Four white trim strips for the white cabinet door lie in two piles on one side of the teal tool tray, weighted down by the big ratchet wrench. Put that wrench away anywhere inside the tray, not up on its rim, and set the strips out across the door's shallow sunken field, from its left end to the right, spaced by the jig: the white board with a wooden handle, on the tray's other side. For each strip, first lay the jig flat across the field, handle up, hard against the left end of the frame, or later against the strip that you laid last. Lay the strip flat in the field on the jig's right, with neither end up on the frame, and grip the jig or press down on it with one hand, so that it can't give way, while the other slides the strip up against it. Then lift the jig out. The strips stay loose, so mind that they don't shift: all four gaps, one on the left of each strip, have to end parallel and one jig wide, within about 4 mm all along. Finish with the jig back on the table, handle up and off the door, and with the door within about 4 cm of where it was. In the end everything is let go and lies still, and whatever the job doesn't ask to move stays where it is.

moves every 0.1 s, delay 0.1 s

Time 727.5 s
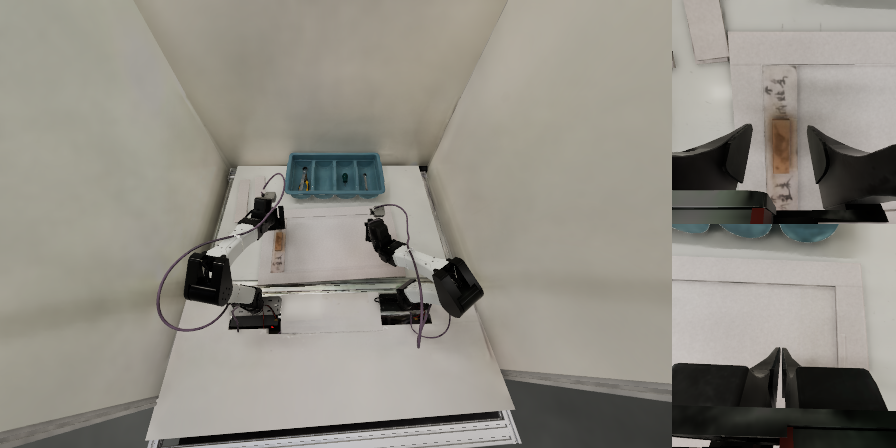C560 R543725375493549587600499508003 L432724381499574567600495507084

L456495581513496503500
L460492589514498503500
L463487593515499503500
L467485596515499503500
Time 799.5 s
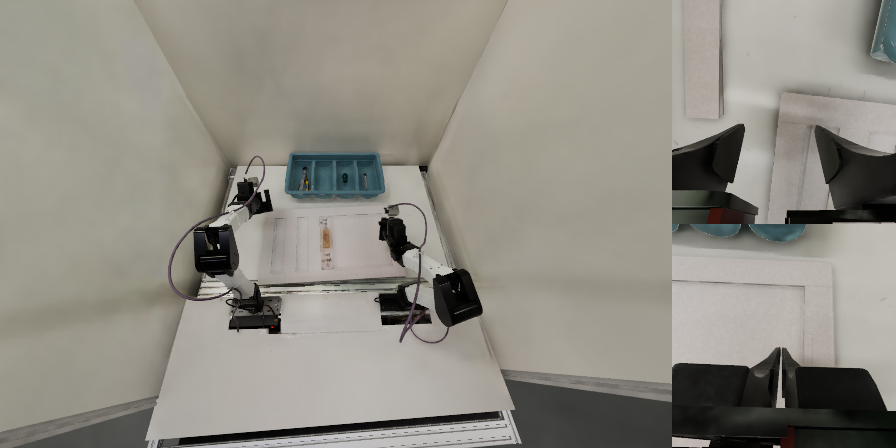C560 R558726377493549587600499508003 L406726406491571569598496517085

L442490572515508504500
L447490567515508504500
L453492561513507504500
L465495549511507504500
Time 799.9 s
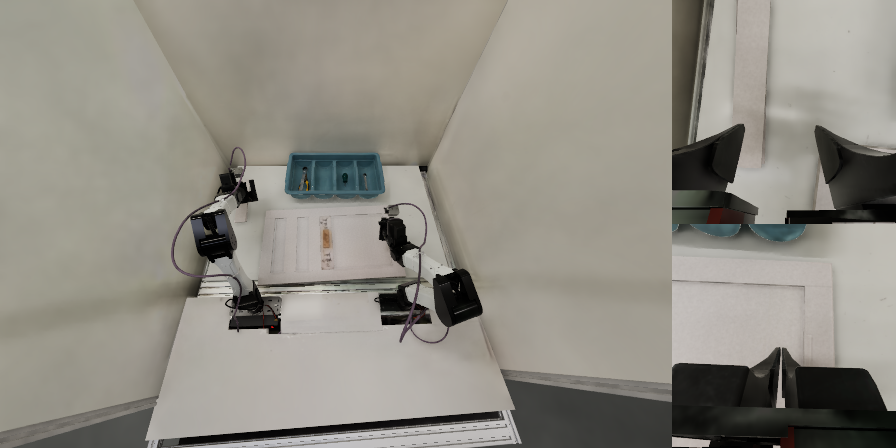C560 R558726377493549587600499508003 L388725423488565575599498517085

L474495542509507503500
L485496531508507502500
L490496525507507501500
L495498519506506501500
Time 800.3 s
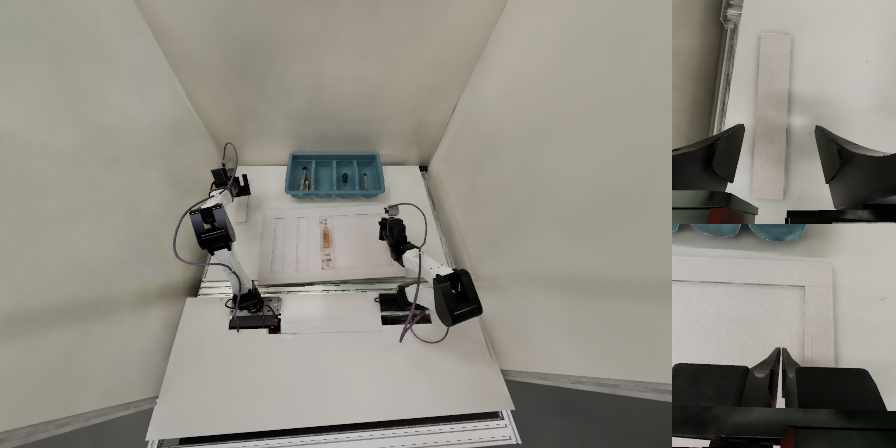C560 R558726377493549587600499508003 L382725428488562578599500516085

L497498517505506500500
L499499516505505500500
L500499515505505500500
L500499513505505500500
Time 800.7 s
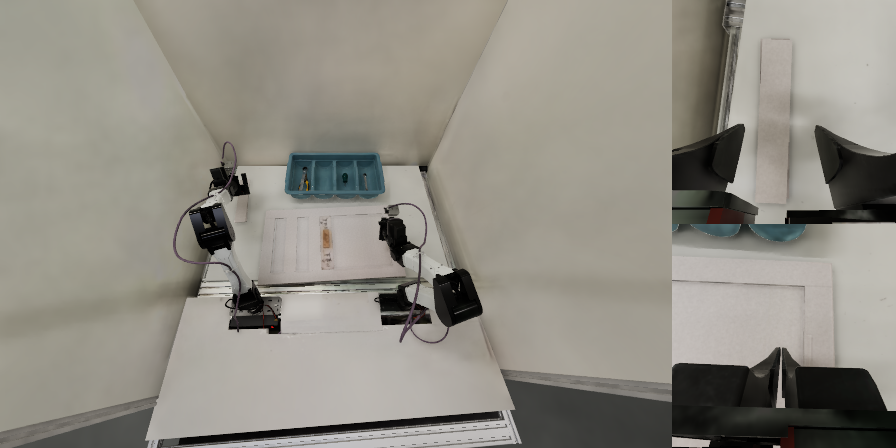C560 R558726377493549587600499508003 L382724429488561578599500515085

L500500513505505500500
L499500512504504500500
L499498509503503500500
L500496506
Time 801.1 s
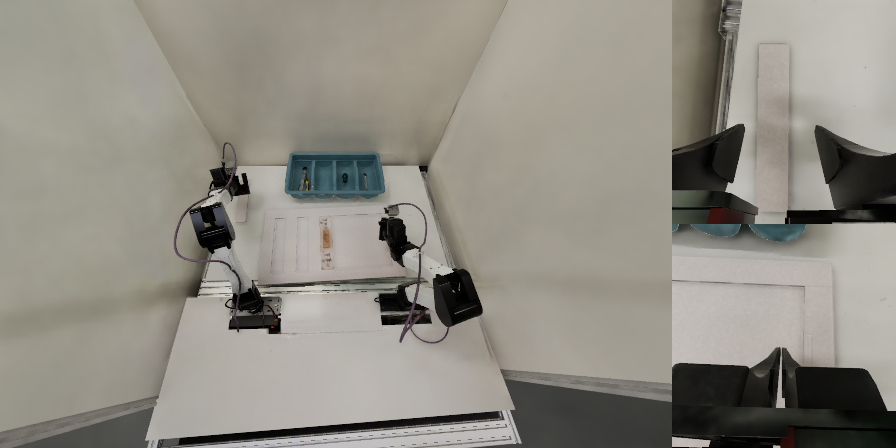C560 R558726377493549587600499508003 L381725432491559580599499511085

L501495502
L500497500
hold
hold
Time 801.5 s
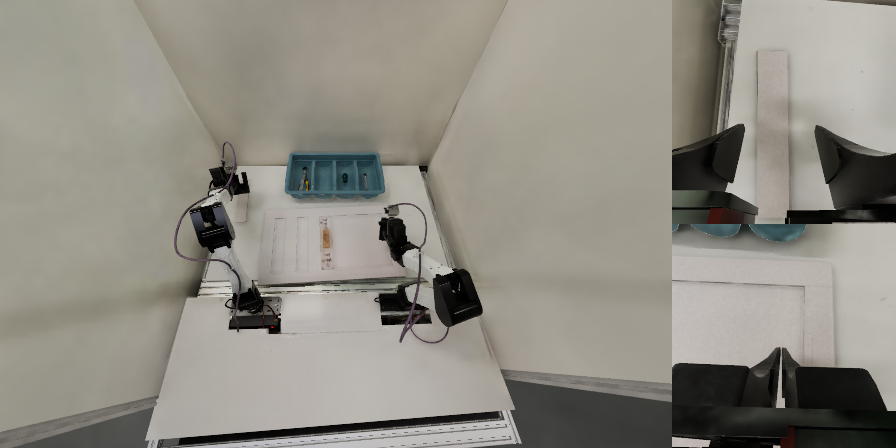C560 R558726377493549587600499508003 L381724434492557582599499510085

hold
L498515502
L496531506
L495543508
L495555508
L496548504
L498536502
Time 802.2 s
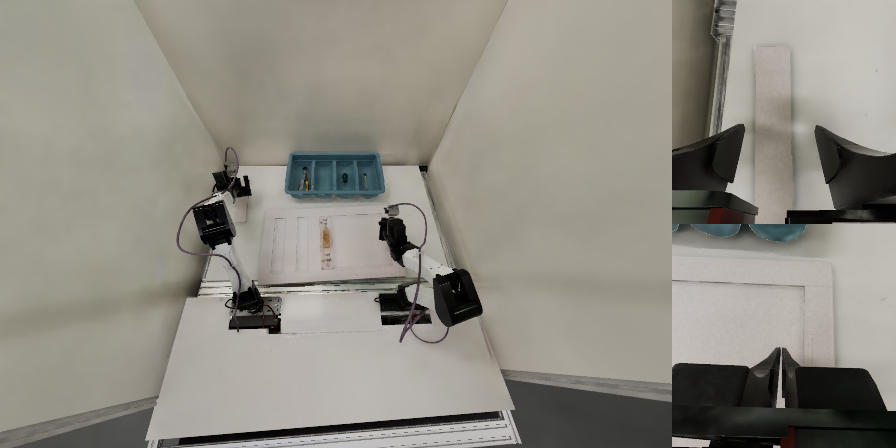C560 R558726377493549587600499508003 L380737436492558581599499510085

L499523499
L500518498
L501518495
L502521493
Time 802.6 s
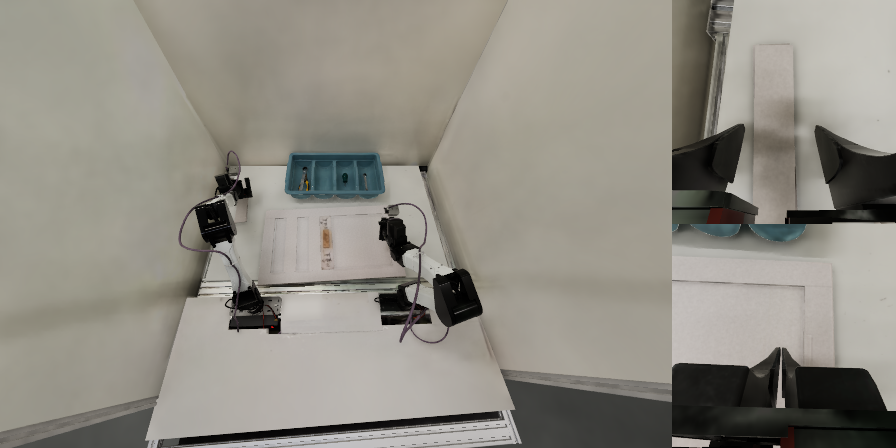C560 R558726377493549587600499508003 L379738438492555583599500510085

L502522492496500499500
L502522491496500499500
L502521491496500499500
L502520491496500499500
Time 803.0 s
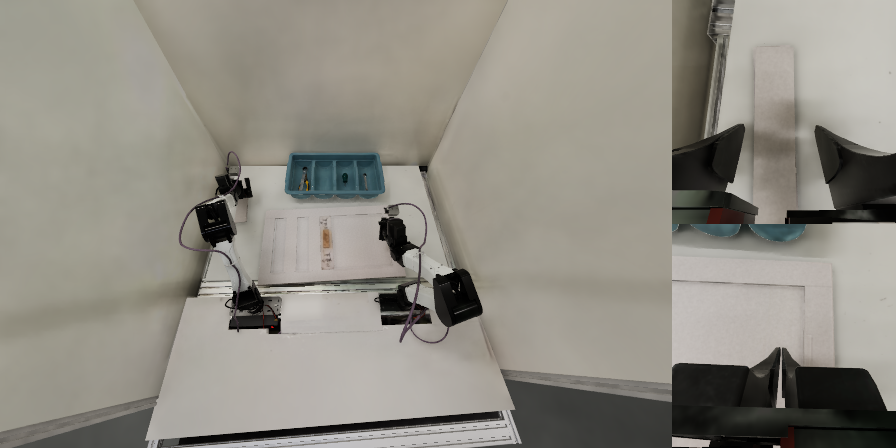C560 R558726377493549587600499508003 L379739438492555583599500510085

L502518492496500499500
L501512495
L501505498
hold
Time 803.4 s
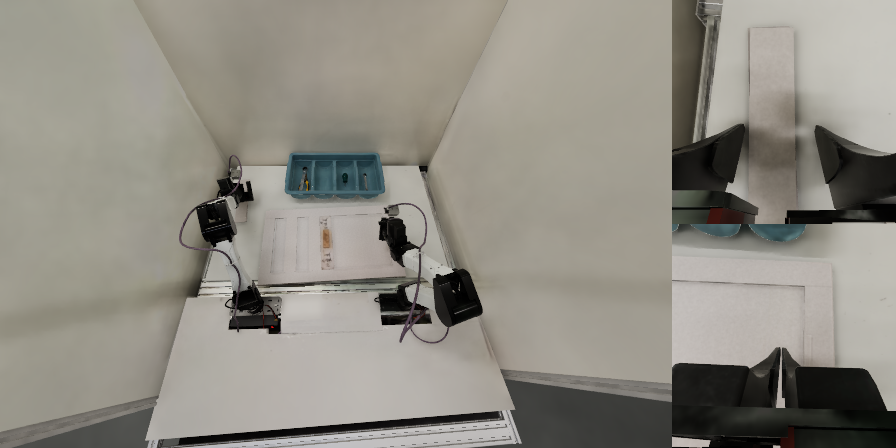C560 R558726377493549587600499508003 L380744436492558581599499510085

L500498500
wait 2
L500498500
L500497500
L500497500
L500497501
L500497501
L500497501
L500497501
L500497501
L499497501
L500497501
L500497501
L500497501
L499497501
L500497501
L499497501
L500497501
L500496502
L499495503502500500500
L499495503
L499495503
L500495503
L500496502
L500496502
L500497502
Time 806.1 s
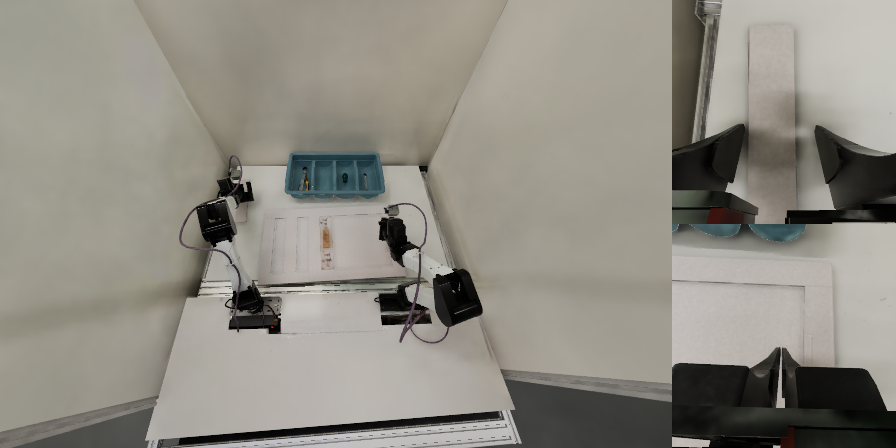C560 R558726377493549587600499508003 L380744436492558581599500510085

L500497501
L500498501
hold
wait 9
L500499500500500500473
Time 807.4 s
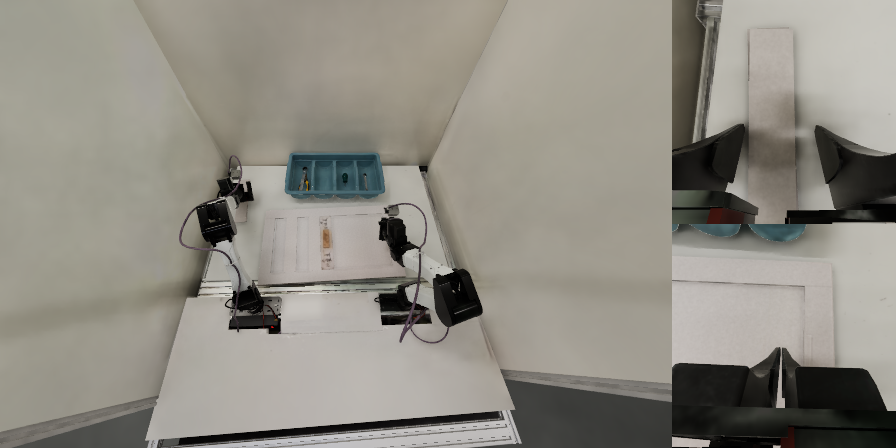C560 R558726377493549587600499508003 L380743436492557582600499510081

L500499500500500500473
L500499500500500500481
hold
hold
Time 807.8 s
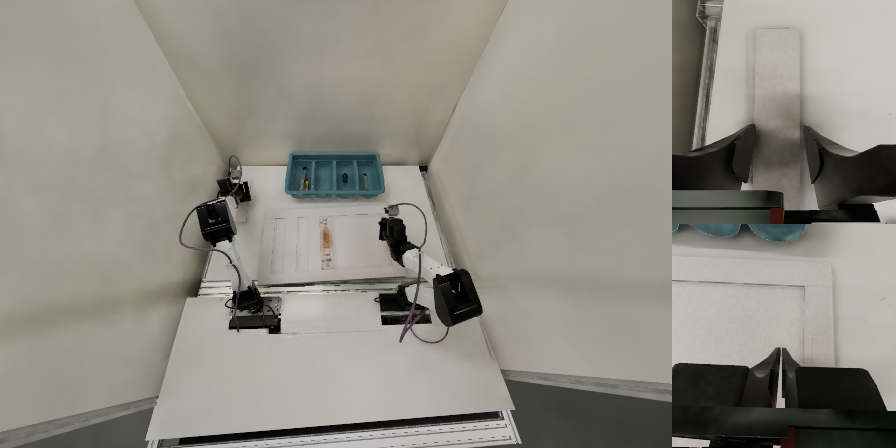C560 R558726377493549587600499508003 L380743436492557582600499510058

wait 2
L501501498498500500500
L501505495497499500500
L501505495497499500500
L501505495497499500500
L501505495497499500500
L501505495497499500500
L501505495497499500460
L501504495497499500460
L501504496497499500460
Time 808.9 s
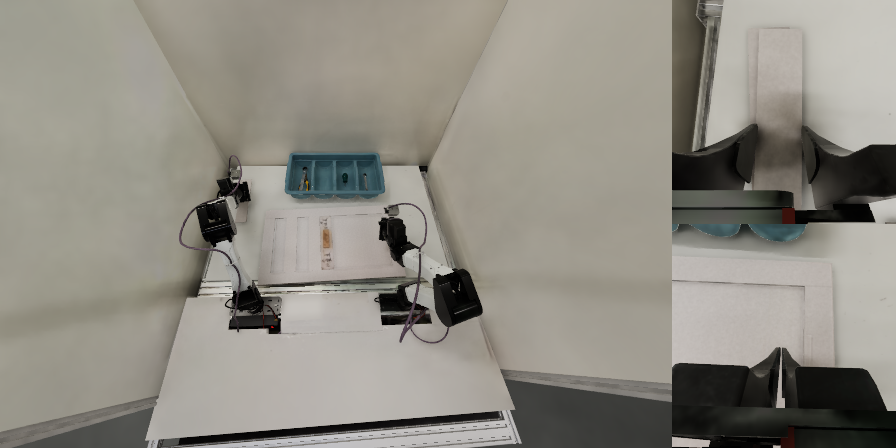C560 R558726377493549587600499508003 L380743436492558581600499510053

L501504496497499500460
L501504496497500500460
L501504497
L500504497
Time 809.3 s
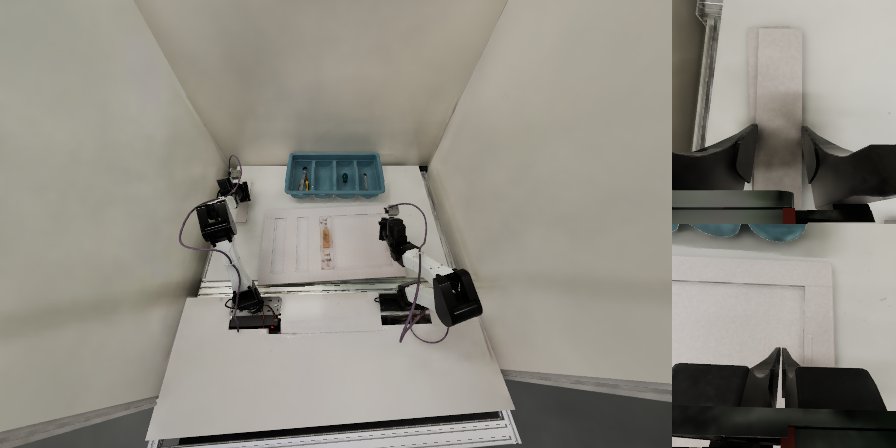C560 R558726377493549587600499508003 L380743436492558581599499510053

L500504498
L500504498
L500487499502500501490
L499470501505500502490
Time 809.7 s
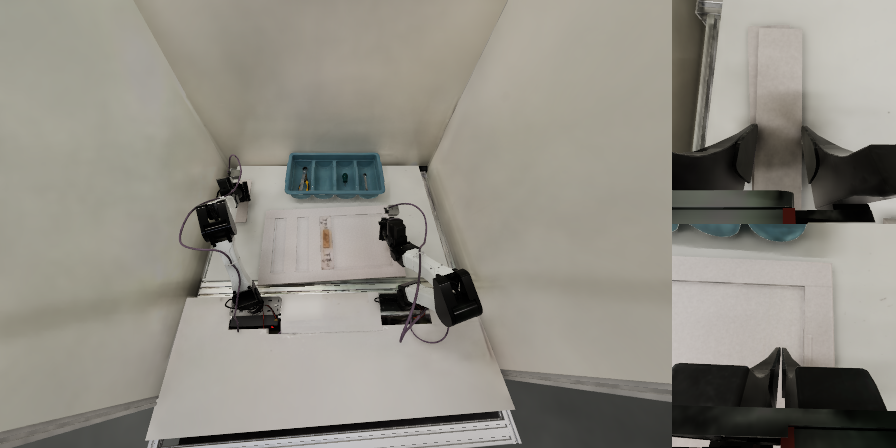C560 R558726377493549587600499508003 L380743436492559580599499510053

L499453503509500503490
L498438507513500504490
L505436497514500505490
L513443485513500504490
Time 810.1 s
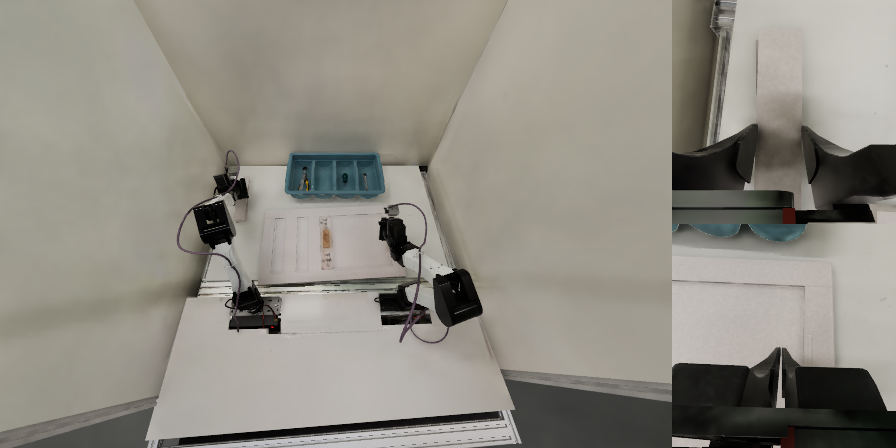C560 R558726377493549587600499508003 L380729434490554583599501511053

L527460461509500503490
L538469449508501502490
L547474442508501502490
L549472442509501502490
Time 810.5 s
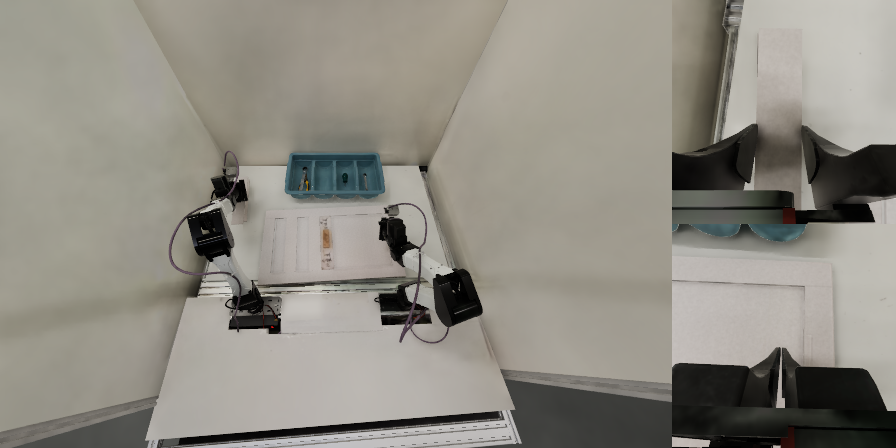C560 R558726377493549587600499508003 L389723416489556582599502511053

L547469444511501502490
L544471443510500501490
L544474442509499501490
L545479441507498500490
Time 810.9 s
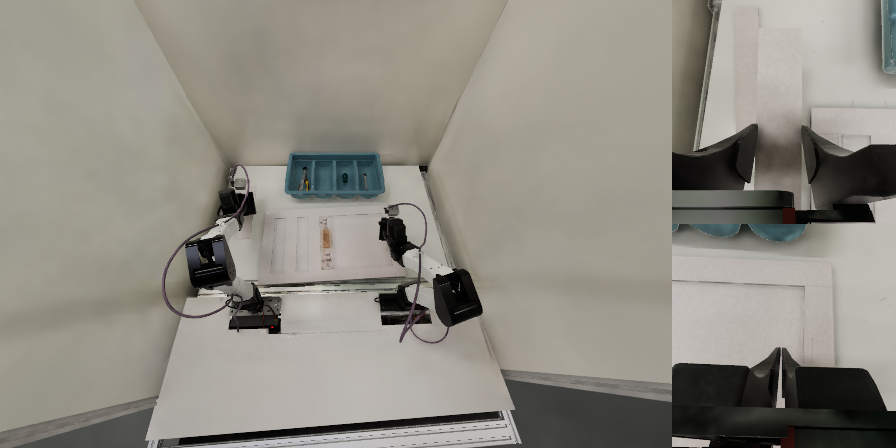C560 R558726377493549587600499508003 L406713393490549586600504509053

L549488445504498499490
L550496449501498498490
L553504461498497498490
L555511469496496498490
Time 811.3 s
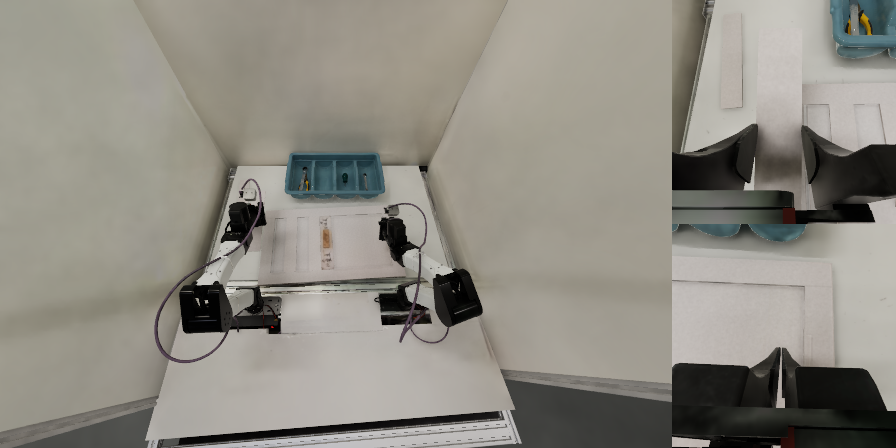C560 R558726377493549587600499508003 L425706378494545589600504504053

L558515483495495498490
L559518493495493498490
L560514503496492498490
L563507511498491498490
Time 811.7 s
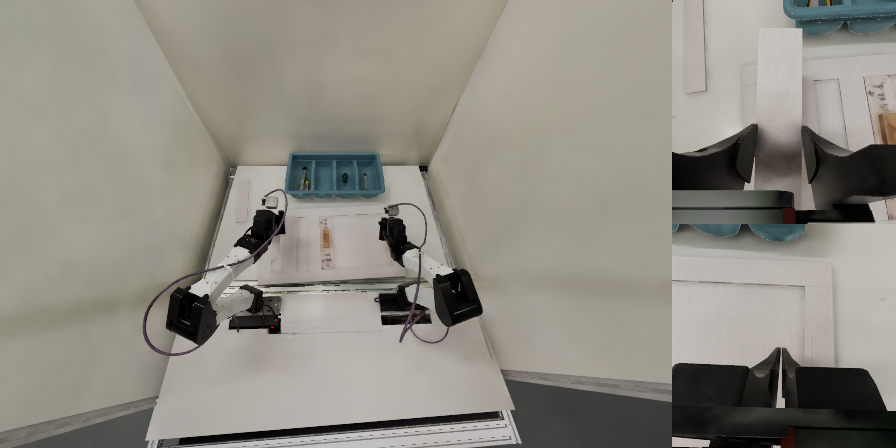C560 R558726377493549587600499508003 L444711372497553585600506500053

L566498516502491497490
L568496517503491496490
L568499515502492496490
L569502514501492496490
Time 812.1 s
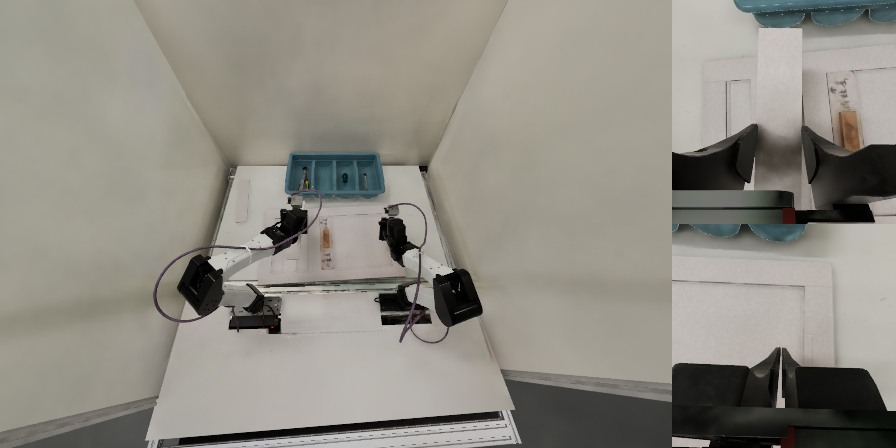C560 R558726377493549587600499508003 L467711375497555584600505501053

L569504512501493496490
L570506511501494497490
L566511505501494498490
L562514500501494498490
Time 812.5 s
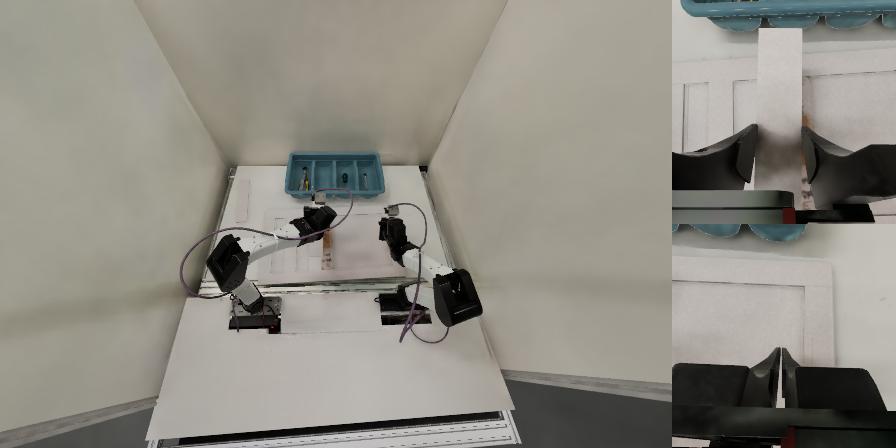C560 R558726377493549587600499508003 L490711377498556583600503501053

L553521490501495499490
L546526483502495500490
L536532482503495500490
L531536485504494500490
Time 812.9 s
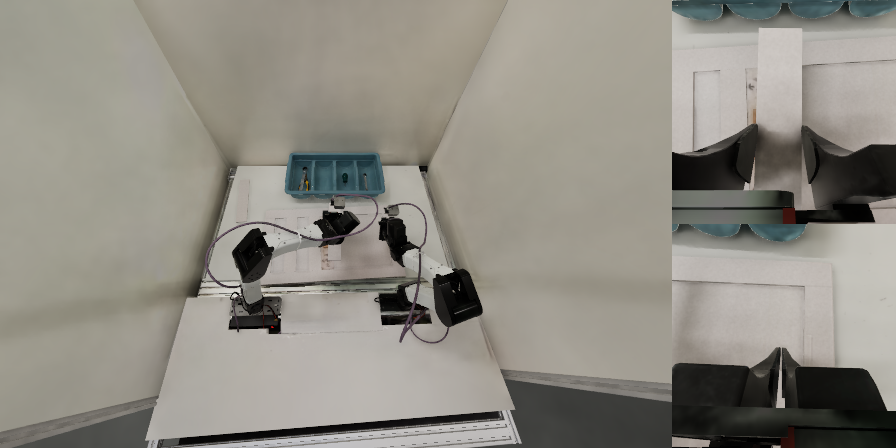C560 R558726377493549587600499508003 L507718371498557582600502501053

L521542493503494500490
L514545501503494500490
L508543509502495499490
L505540513503496497490
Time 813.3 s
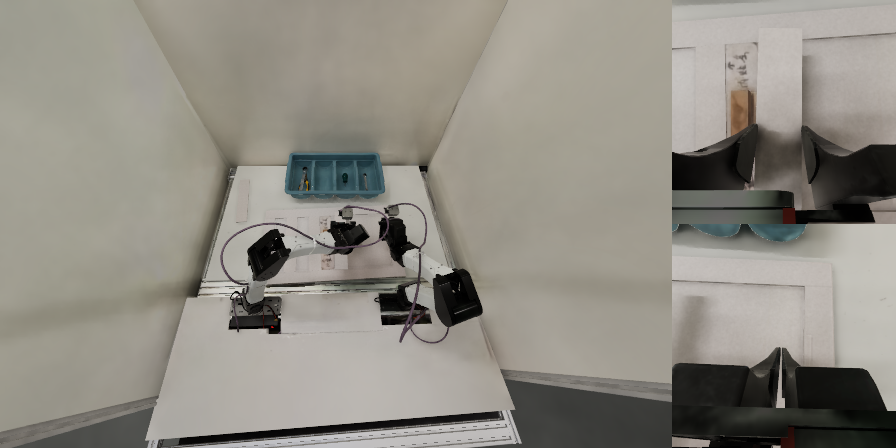C560 R558726377493549587600499508003 L511729369495559581600504503053

L503534514502496497490
L500531513501497498490
L498528513501497499490
L498525512
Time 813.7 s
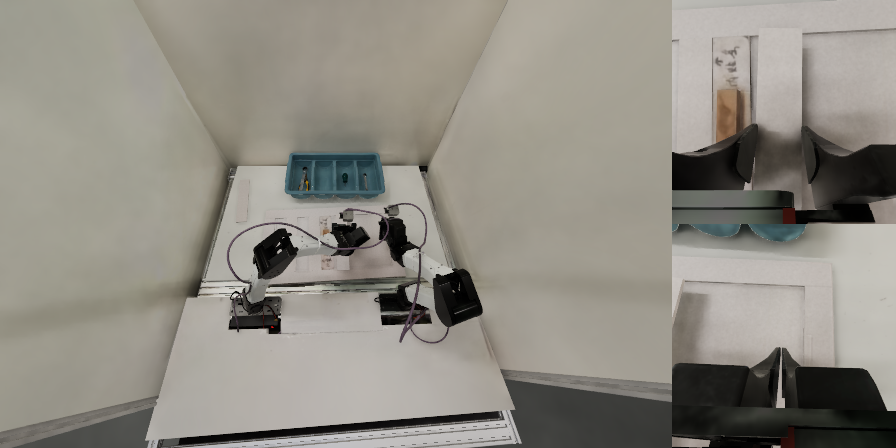C560 R558726377493549587600499508003 L512732371495558581600503504053

L498523508
L498523505
L498522504
L497522504
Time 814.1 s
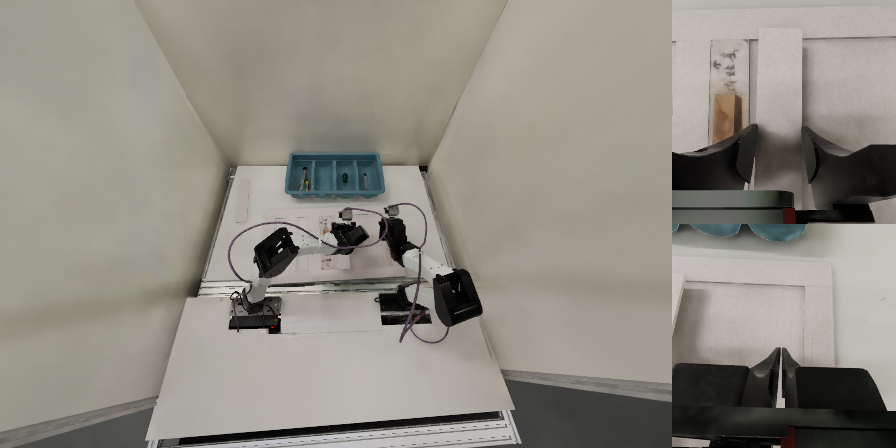C560 R558726377493549587600499508003 L512733372495557582600501505053

L497522504
L497521504
L497519503
L498512502
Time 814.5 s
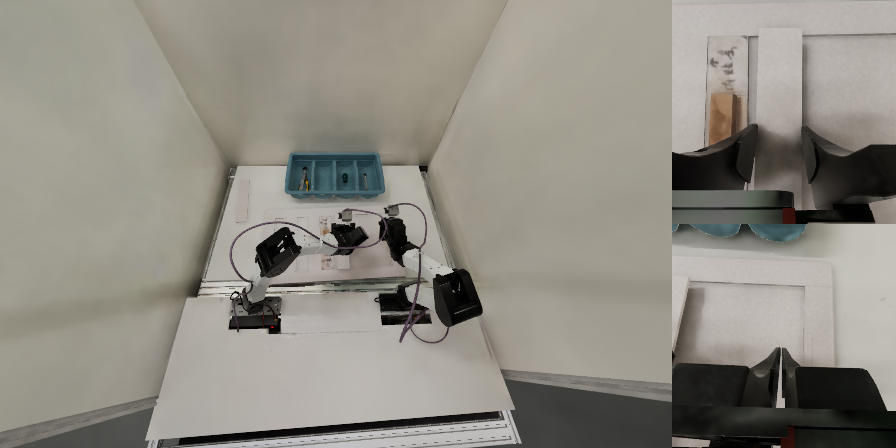C560 R558726377493549587600499508003 L511738373494558581600502506053

L501502501
L502497501
L502496501
L500497500
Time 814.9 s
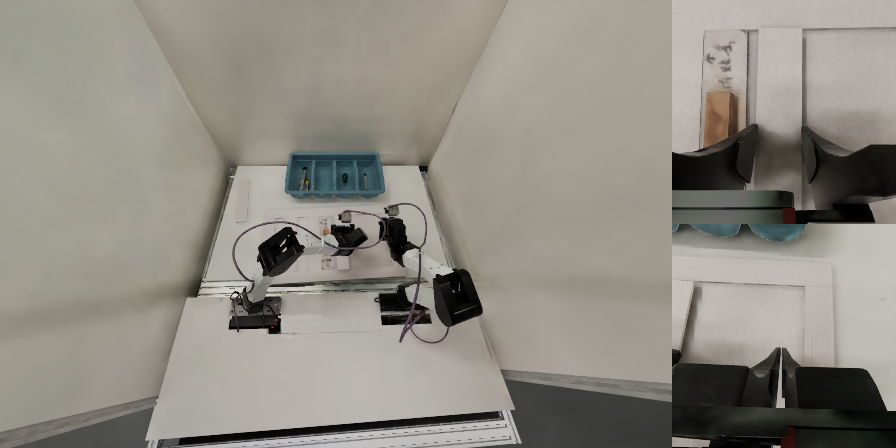C560 R558726377493549587600499508003 L511739373494558581600502506053

L500498500
L500498499
L500498499
L500498500
L500498500
L500498499
L500498500
L500498500
L500498500
L500498500
L500498500
L500498500
L500498500
L500498500
L501497500
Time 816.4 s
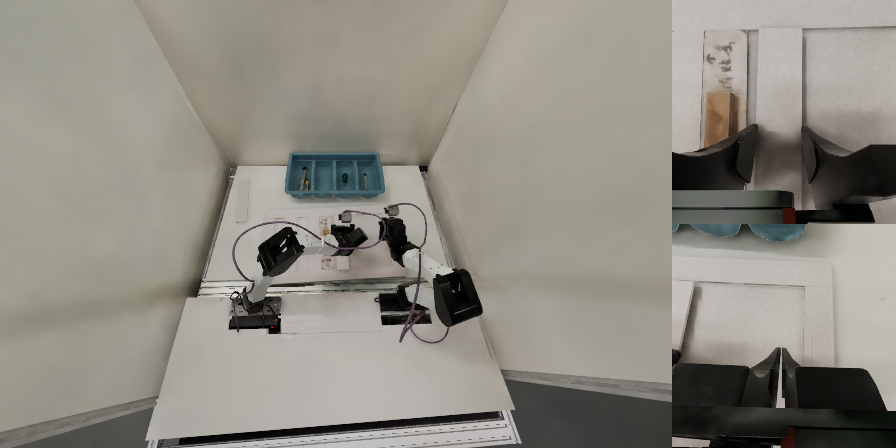C560 R558726377493549587600499508003 L511739373494558581600503506053

L501497500
L501497500
L501497500
L501497501
L502499501498500499490
L501500501497499499490
L502501502495499499490
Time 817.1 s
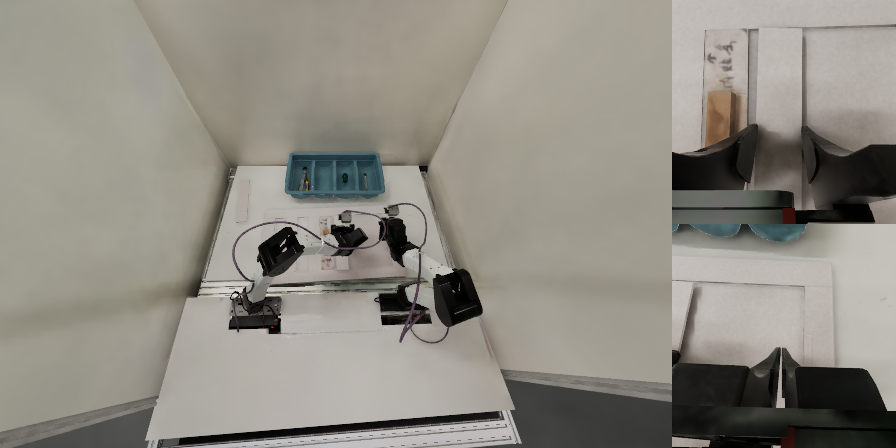C560 R558726377493549587600499508003 L511739373493559581600504506053

L502503503494499498490
L502507503494498498490
L500511502493498498490
L500512500494498498490
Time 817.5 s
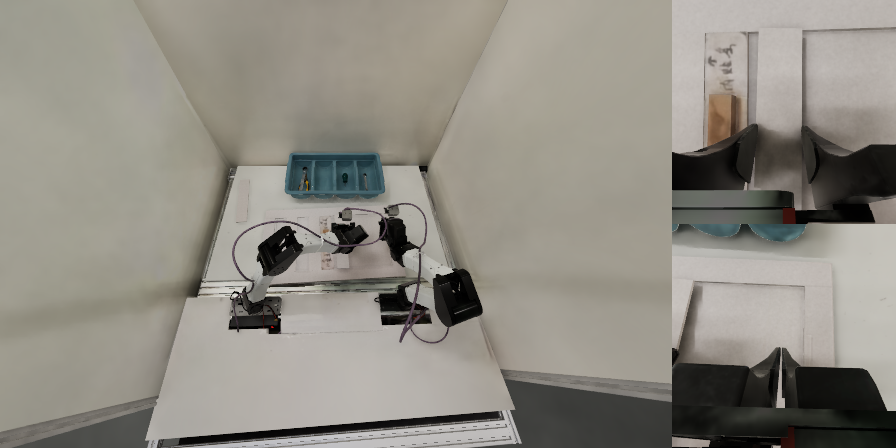C560 R558726377493549587600499508003 L511737373493561579600503506053

L501514499494498499490
L500515501495498499490
L501514505496499499490
L500516507496499499490
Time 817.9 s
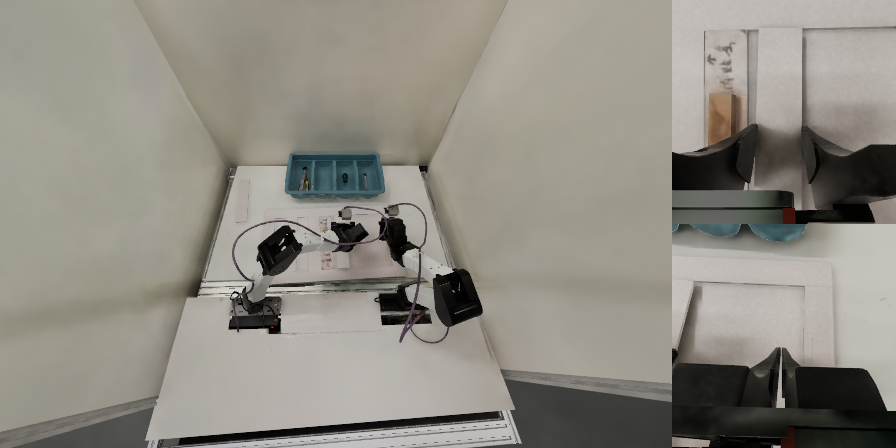C560 R558726377493549587600499508003 L511737373494563578600502506053

L500517508496499499490
L501516506496499500490
L503515505497499500490
L503514503
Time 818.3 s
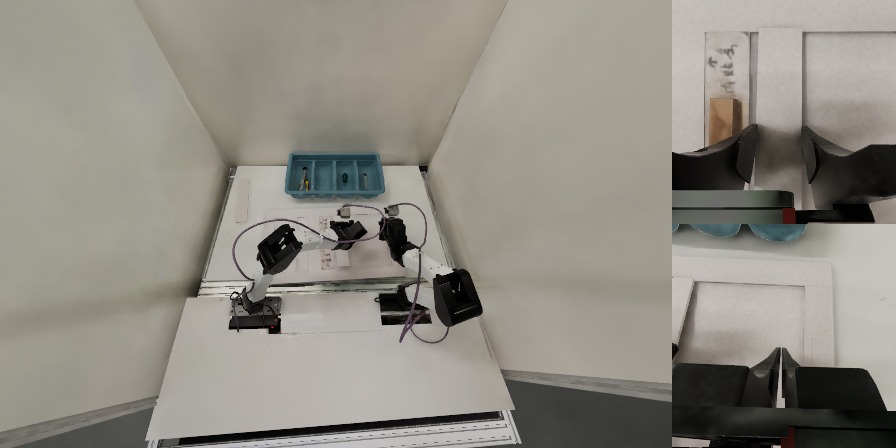C560 R558726377493549587600499508003 L511738375493564577600501508053

L502515501497500500490
L500515501497500500490
L500515500497500500490
L500514501
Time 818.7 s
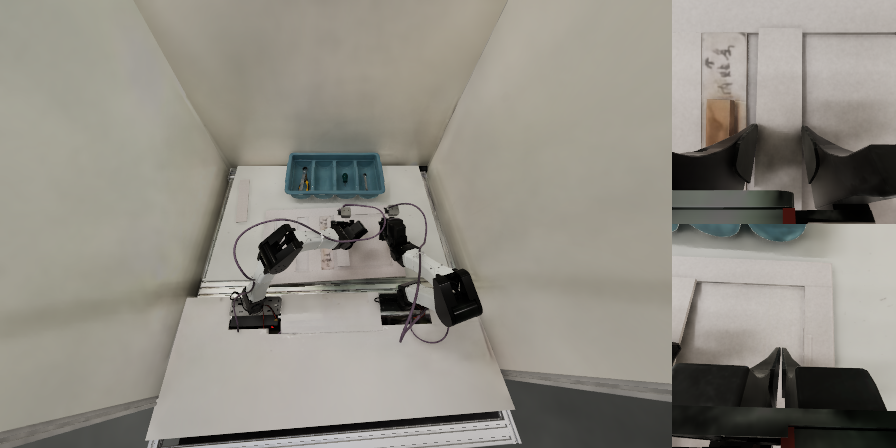C560 R558726377493549587600499508003 L511740375493565576600502507053

L501509501
L501507501
L501506501
L501505501
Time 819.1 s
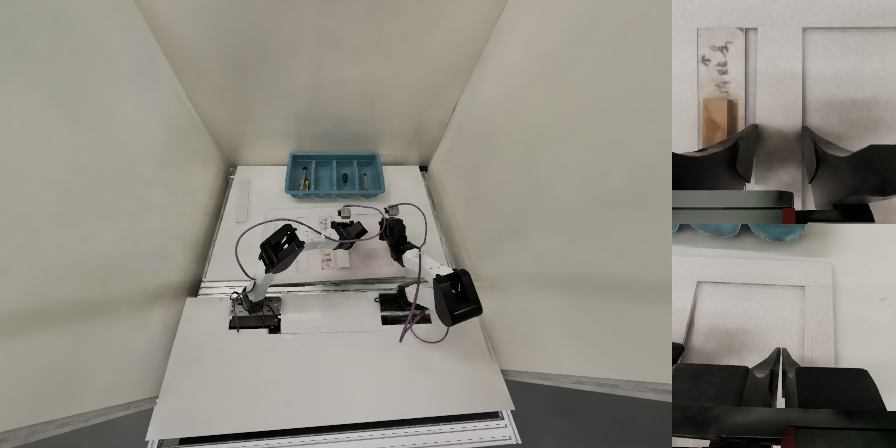C560 R558726377493549587600499508003 L511741375493565576600502507053

L501503501
hold
hold
hold
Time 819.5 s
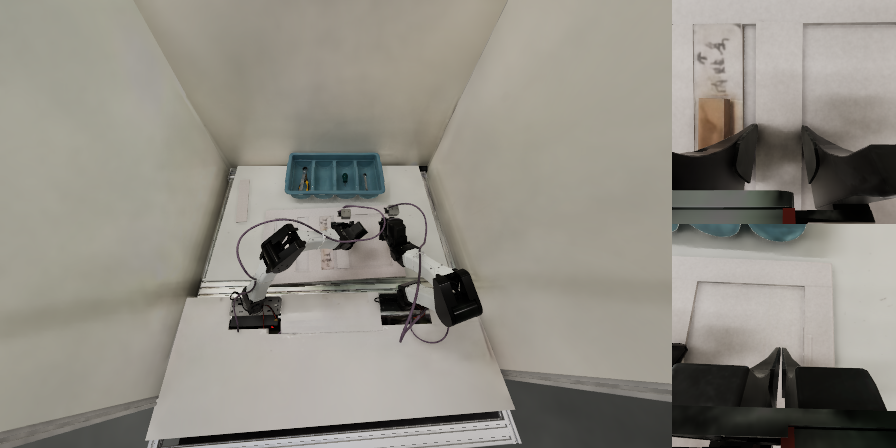C560 R558726377493549587600499508003 L511742375493566575600502507053

L500498501
L500498501
L500498500500500500514
L500498500500500500509
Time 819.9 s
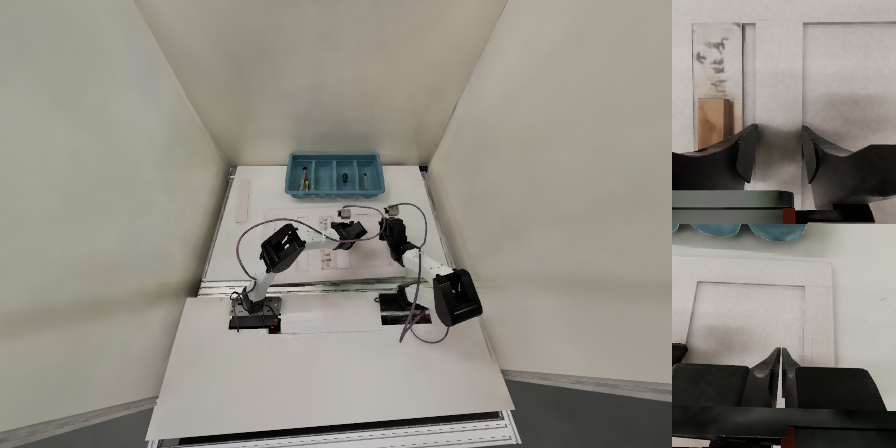C560 R558726377493549587600499508003 L511742376493566575600502507058

L500498500500500500509
L500498500
L502497498
L502497497
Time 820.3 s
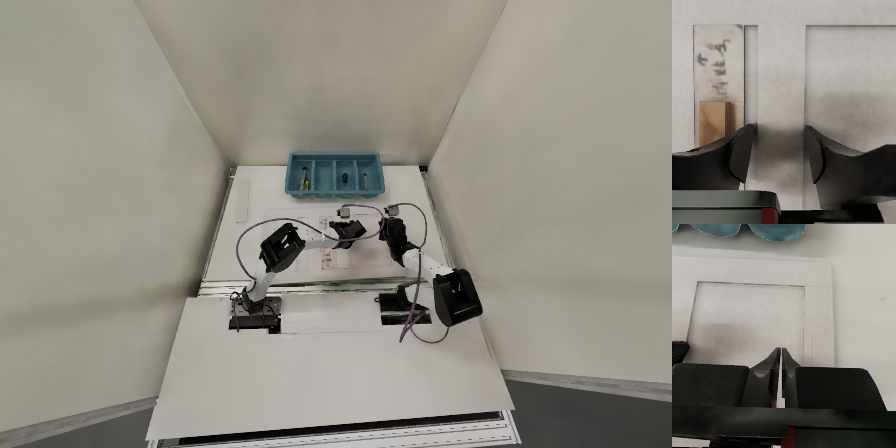C560 R558726377493549587600499508003 L511742376493566574600501508062

L502498497
L500499498
L498489509509498502500
L498478520517495503500
L500462521518495499500
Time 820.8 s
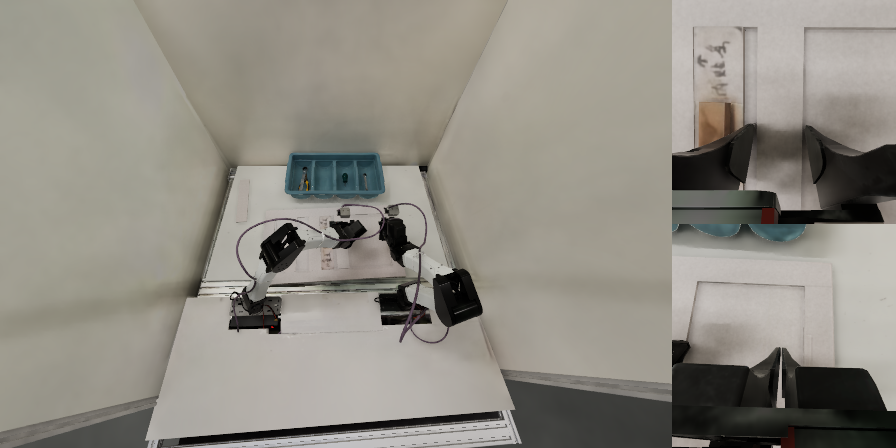C560 R558726377493549587600499508003 L511741378492564577600501509062

L503449518517496495500
L499448511509499494500
L494445507503501493500
R475504488502500500500 L482451504493502495492
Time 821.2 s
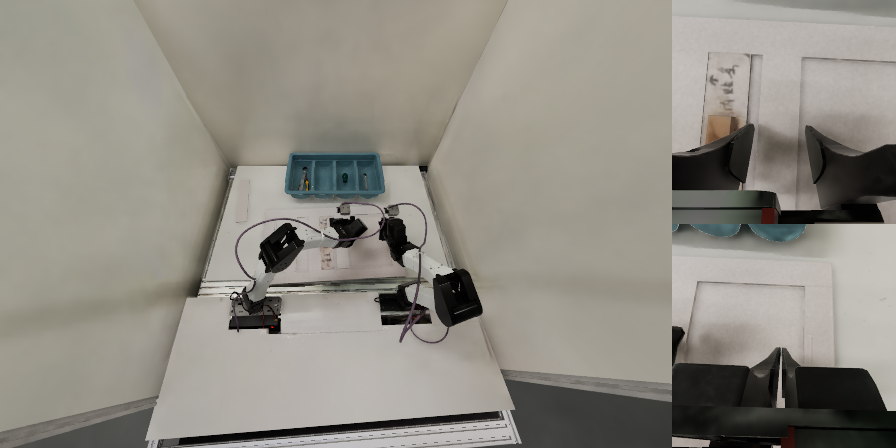C560 R558726377493549587600499508003 L511733381492557582599497511062

R450509477505500500500 L472465499483504498492
R432513470506501501500 L462482496475505501495
R433518470507503501500 L457495490470507504500
R454515484507510502500 L461502485470509505500
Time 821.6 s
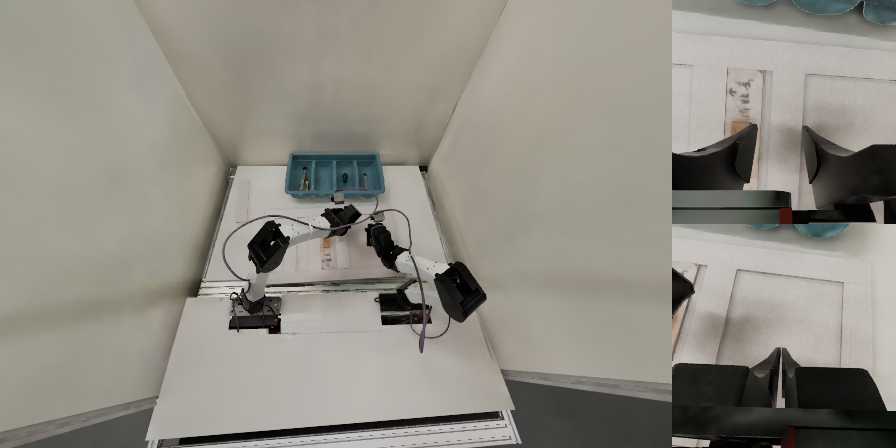C560 R537730368485547587598497519003 L503725384495569572599495512054

R466509496508512503500 L466504482471509504500
R475500506508512505500 L475509482477508503500
R475492512509510507500 L481515484482507502500
R479489512508507507500 L487523487488506502500
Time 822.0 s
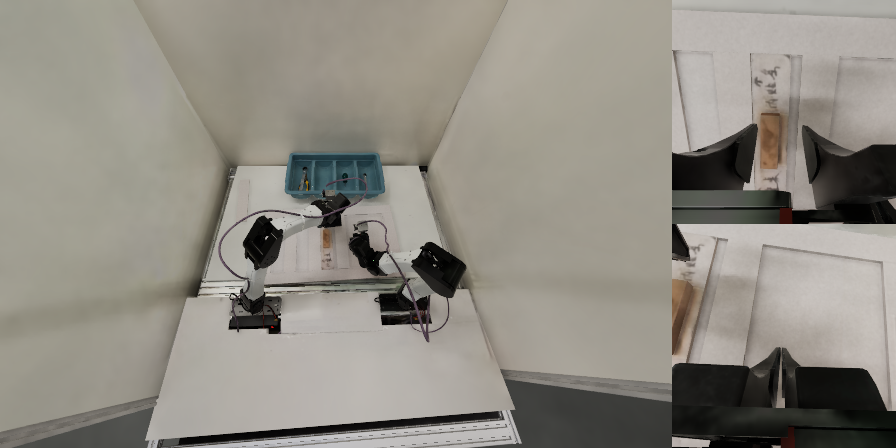C560 R528736366492546589599494512003 L495728382495583555600499509054

R483492508506505505500 L491529490492505501500
R489493506504504504500 L491534492494504502500
R492494504503503503500 L492535494496503502500
R494494503503502503500 L494529497497503501500
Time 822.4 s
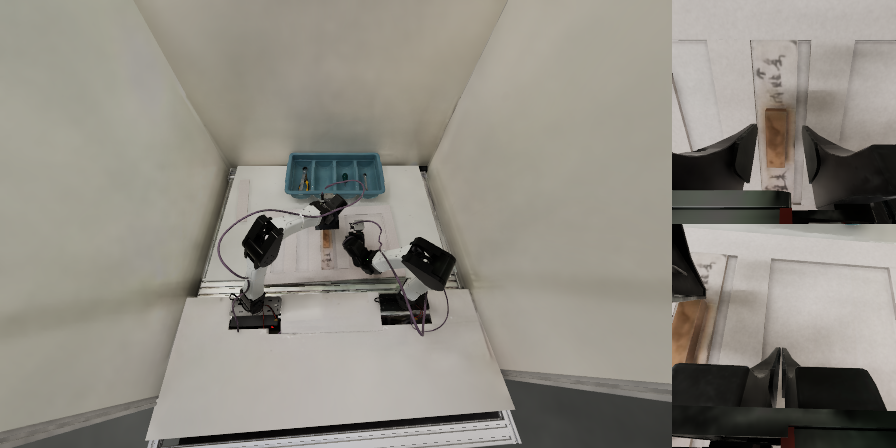C560 R524735368493543590600497509003 L494734380496586551600500507054

R496495502503502502500 L495523498498502501500
R496495501502502502500 L495518498
R497496501 L495516498
R496496501 L494515497498502501500
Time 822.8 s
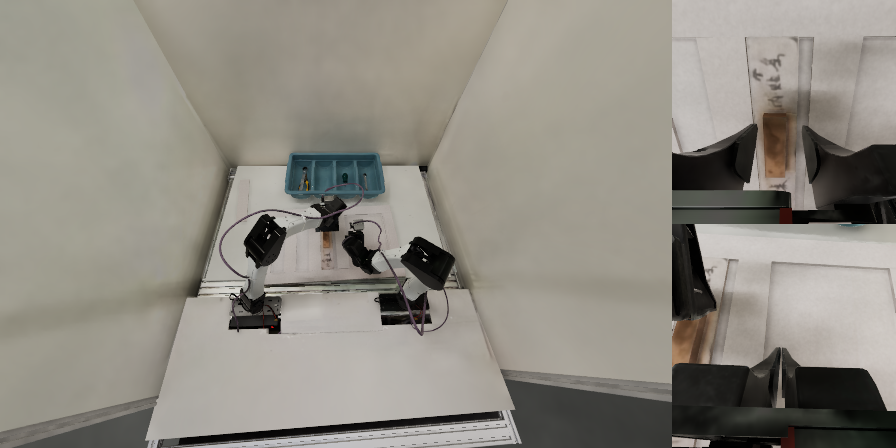C560 R524735369493542591600498508003 L494737381497586551600499506054

R498497500 L493515496497502502500
R499498500 L492514495497502502500
L492513495497501502500
L492513495497501502500
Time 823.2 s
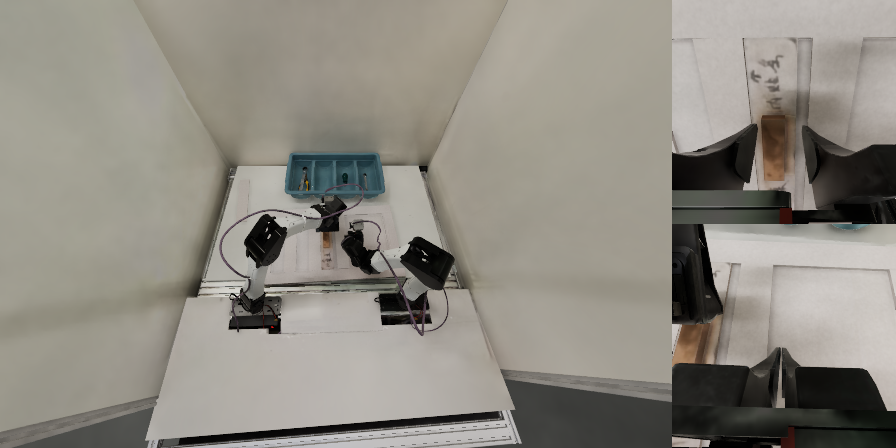C560 R523734369494541591600499507003 L494738381498586552600499506054

L492512495497501502500
L493510496497501502500
L496506498
L499503499
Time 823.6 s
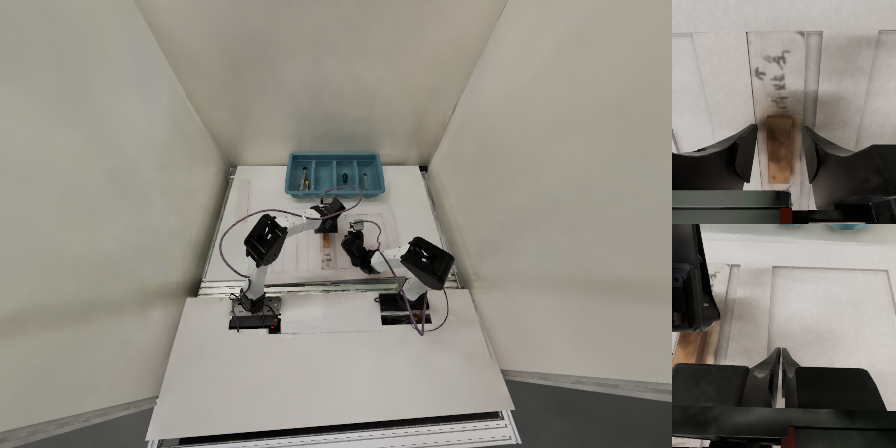C560 R523734369494541591600499507003 L492740380497587549600501505054

hold
hold
hold
hold
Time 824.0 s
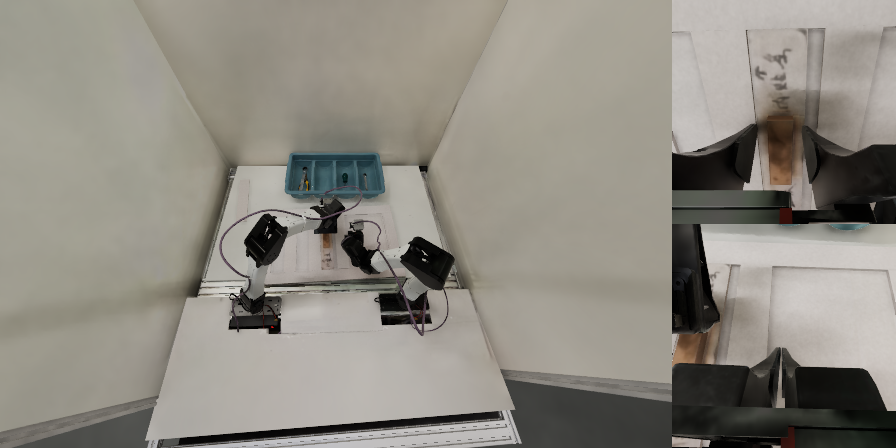C560 R523734369494541591600499507003 L492741380497587549600501505054

R499505502 L501499500500500500460
R497511505 L500499500500500500460
R496516507 L500499500500500500460
R496518508 L500499500500500500472
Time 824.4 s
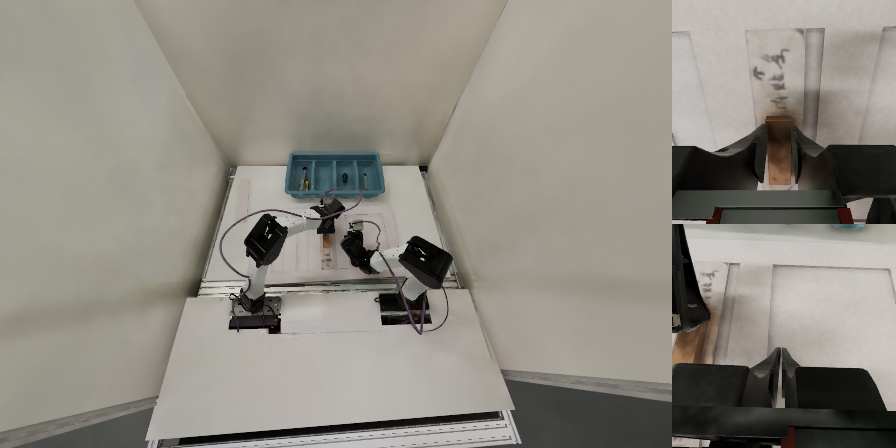C560 R523738369495542591600497507002 L492741380497587549600501505029

R496513508 L500500500500500500472
R495509508 L500500500500500500472
R496505507
R497503507
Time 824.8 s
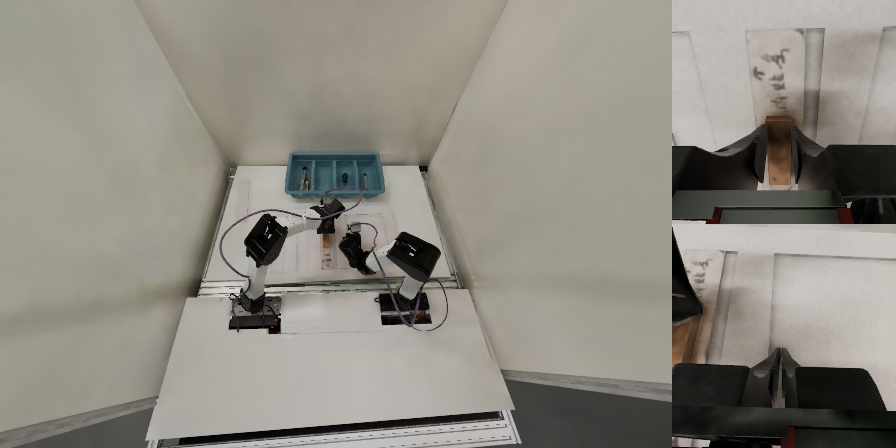C560 R521742370495541591600498507002 L492741380497587549600501505029

R499501506
R500500505
R501501504
R501502503
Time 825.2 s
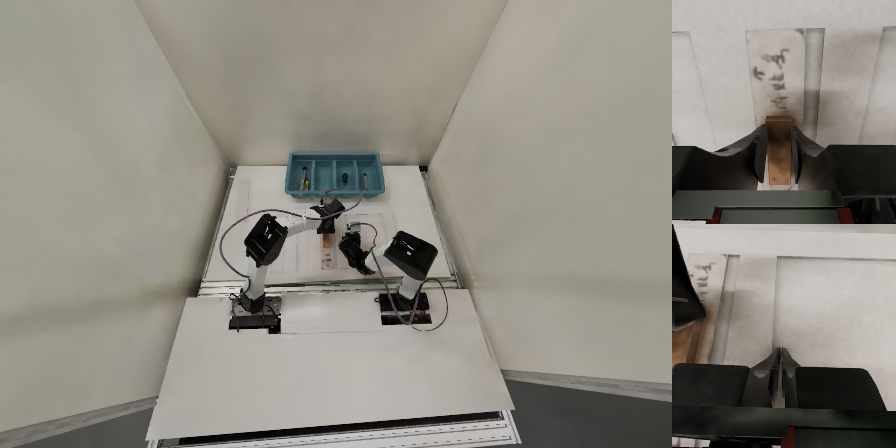C560 R521741371494540591600500507002 L492741380497587549600501505029

R502503503
R502503502
R501502501
hold
